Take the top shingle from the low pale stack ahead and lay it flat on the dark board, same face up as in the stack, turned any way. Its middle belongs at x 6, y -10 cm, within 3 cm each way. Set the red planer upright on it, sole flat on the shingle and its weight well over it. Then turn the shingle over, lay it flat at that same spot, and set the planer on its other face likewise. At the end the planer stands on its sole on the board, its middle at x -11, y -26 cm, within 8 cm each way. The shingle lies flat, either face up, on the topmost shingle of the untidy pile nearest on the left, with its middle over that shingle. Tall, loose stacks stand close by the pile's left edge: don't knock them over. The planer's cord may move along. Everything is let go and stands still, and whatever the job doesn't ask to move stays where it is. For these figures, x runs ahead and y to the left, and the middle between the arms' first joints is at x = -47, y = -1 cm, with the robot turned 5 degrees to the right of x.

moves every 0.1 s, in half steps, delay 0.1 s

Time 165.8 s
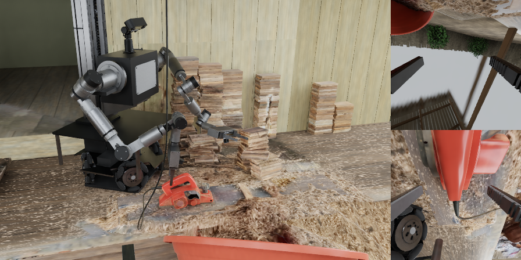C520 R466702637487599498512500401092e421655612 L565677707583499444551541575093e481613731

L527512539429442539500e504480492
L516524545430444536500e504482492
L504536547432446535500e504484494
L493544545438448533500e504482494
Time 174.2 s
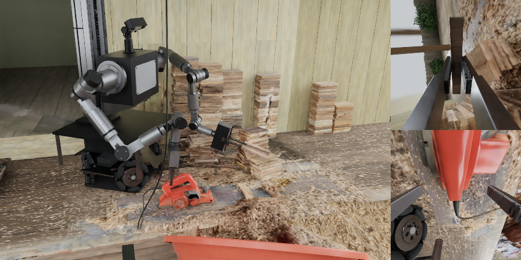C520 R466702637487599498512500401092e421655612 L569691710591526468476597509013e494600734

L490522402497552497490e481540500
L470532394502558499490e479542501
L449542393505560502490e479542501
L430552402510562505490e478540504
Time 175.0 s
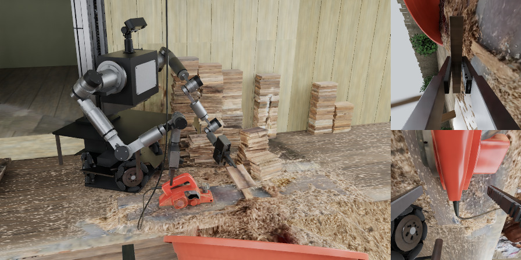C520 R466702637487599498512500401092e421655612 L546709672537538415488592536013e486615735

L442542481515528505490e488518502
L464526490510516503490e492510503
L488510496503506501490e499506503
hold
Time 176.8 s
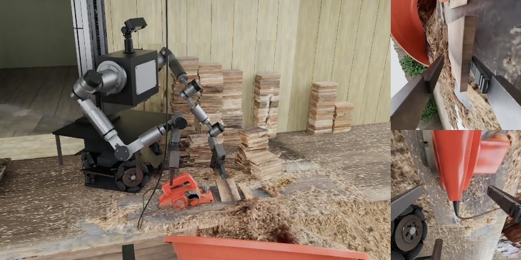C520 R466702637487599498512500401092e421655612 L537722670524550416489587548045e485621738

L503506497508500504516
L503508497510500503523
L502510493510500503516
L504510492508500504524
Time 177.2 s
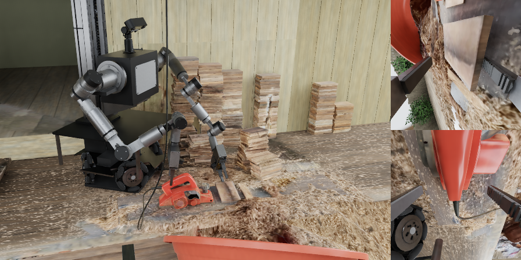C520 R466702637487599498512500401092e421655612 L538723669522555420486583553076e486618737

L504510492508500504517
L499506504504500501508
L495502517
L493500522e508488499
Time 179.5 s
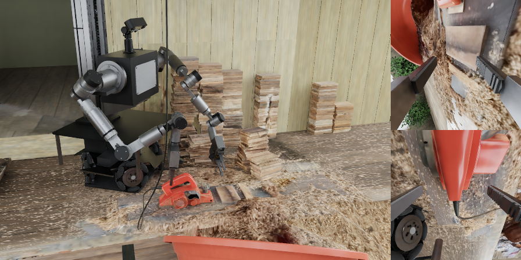C520 R466702637487599498512500401092e421655612 L535714678521558421486581556055e486607731

L493502492501508491500e500502500
L489502487502512487500e500502500
L486504486502516482500e498502501
L483504483503520478500e497504499
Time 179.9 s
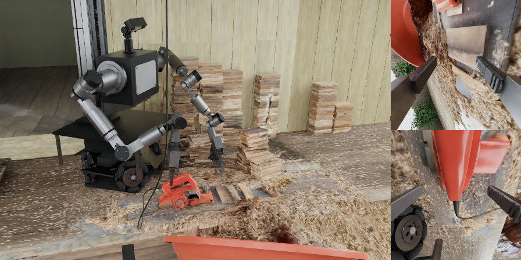C520 R466702637487599498512500401092e421655612 L533714675520557420502581558055e485607731

L482504479504520475500e496502499
L478504476505522473500e495502498
L476504475504526469500e496504499
L475504473503528467500e498506501
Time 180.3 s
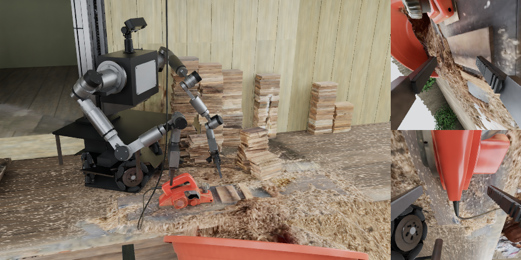C520 R466702637487599498512500401092e421655612 L530715670518555418526577558055e485608731

L475504471505528466500e497504499
L475504471504528464500e496504499
L473502472503528463500e496506499
L472502470501528461500e496506499
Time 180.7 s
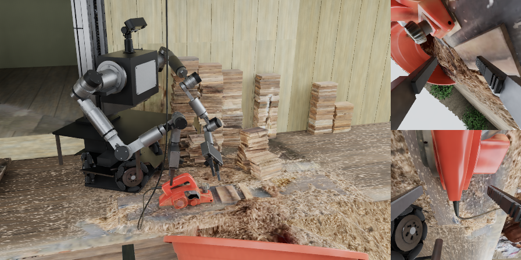C520 R466702637487599498512500401092e421655612 L524715664515553417558564551055e484609731

L474500469501528461500e496508499
L472500470501528461500e496506499
L475498471501526461500e496504499
L475498473502524463500e496504499
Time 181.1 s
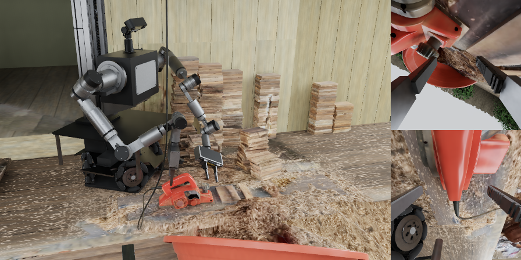C520 R466702637487599498512500401092e421655612 L519715657512549414583542536055e483610731

L475498473502524463500e496504499
L478498474500524466500e496504499
L481498477500520470500e498506501
L482496479501518472500e497502499
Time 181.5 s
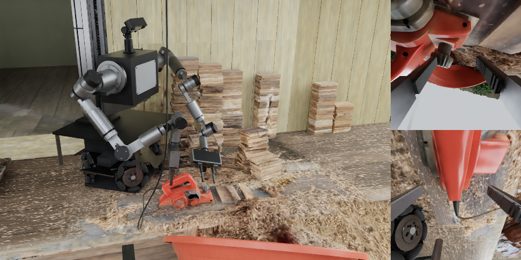C520 R466702637487599498512500401092e421655612 L514714652509547412596519520055e483611731

L485496482499516475500e497502499
L486498486498512477500e498504501
L487498488500510483500e497502499
L493500492500506489500e497500499
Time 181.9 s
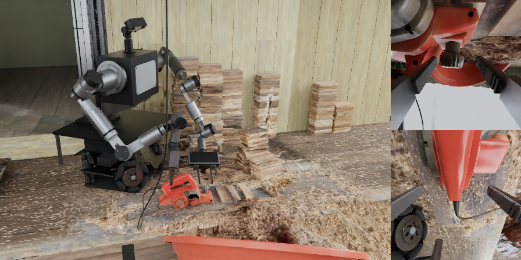C520 R466702637487599498512500401092e421655612 L511714649508546411599503511055e482612731

L496500495499504492500e498502501
Le500500500
hold
hold
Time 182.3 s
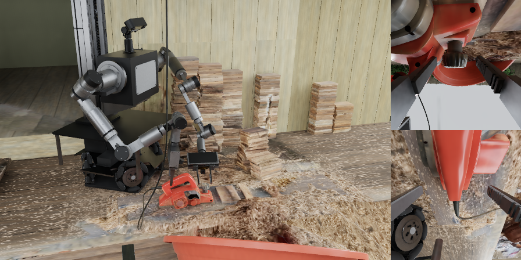C520 R466702637487599498512500401092e421655612 L510713648508545411600500508055e482612731

hold
hold
R499510498502500499468 L501502491
R499522498502500499468 L501506480
R497528499500500500478 L501508478503498501500
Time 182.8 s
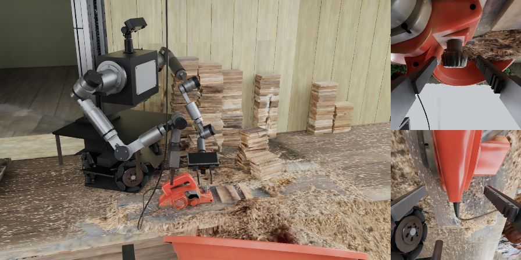C520 R467704637488599499512500401070e420656612 L510713645508544411600499509055e482613732

R497526499500500500491 L501510480
R498516501500500500495 L502506487
R498514501 L500506487
R500518500 L501506485e513512512
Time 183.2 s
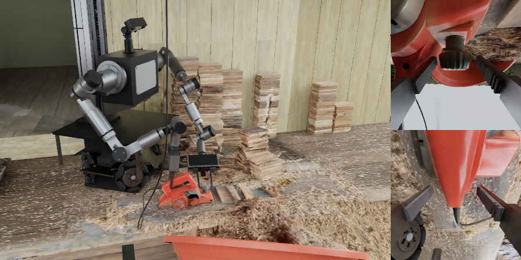C520 R466708637488599499512500401062e418657612 L511715642509546411600500510055e482615733

R499518498 L500506487e513512512
R499508498500500500479 L501506496500500500486
R500502500500500500479 L496508499500500500486
R500500500500500500460 L496506499500500500460
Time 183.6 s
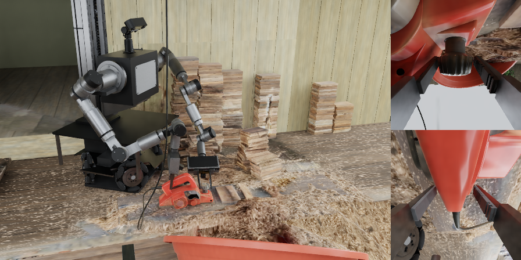C520 R466710636488599499512500401044e417657612 L510716640508545411600500509044e484617734

R500500500500500500460 L499504503500500500460
R500500500500500500466 L501502502500500500460
R500500500500500500472 L500500500500500500460
R500500500500500500472
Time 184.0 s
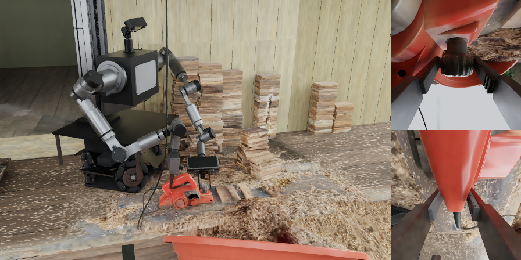C520 R466710637488599499512501401029e417657612 L510716640508545411600500509044e483617734

R500500500500500500472
R503496501 L502496499
R503490503 L503490497
R505484502 L503484497
R503482503 L501482497
R503480501 L501478496
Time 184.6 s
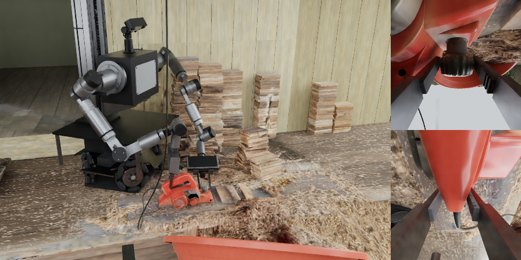C520 R466708637487599499513501401029e418657612 L510715640508546412600501510044e483614733

R502478499 L501476497
R500474500 L501472497e510468492
R501472502 L501470497e512466493
R501484502 L502482499
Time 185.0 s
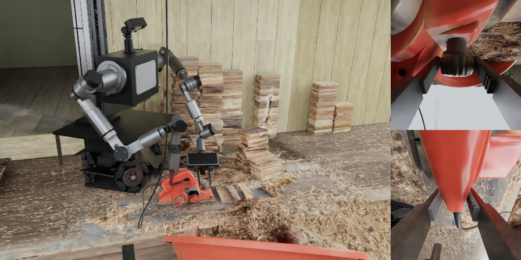C520 R466704637487599499513500401029e420656612 L510710641508546412600502510044e484610731

R502494499 L501492497
R500498500
hold
R505500502 L504496501
R510500503500500500490 L508496504499500496490
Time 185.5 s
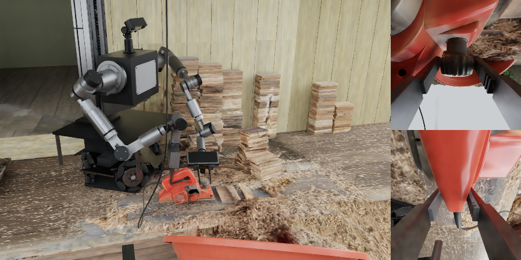C520 R467704637487599499513501401029e421655612 L511710641508546412599501510044e485608731

R518498504499494498490 L515496507499496496490
R525498504501492496490 L521498511499494496490
R523498504501494496490 L519498512499494498490
R523498504501494496490 L519498512501494497490
